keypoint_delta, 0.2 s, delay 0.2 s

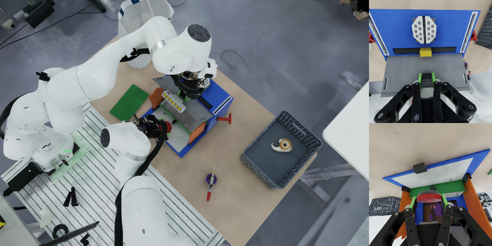R -89 1100 310, 54 78 31, -51 0 86, 64. L 0 925 398, -12 98 -12, 71 0 -70, 27. Camera 1183, 0 96 29, 100 0 0

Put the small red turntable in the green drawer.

R531491543474500552507500476 L500500500481500518519500481
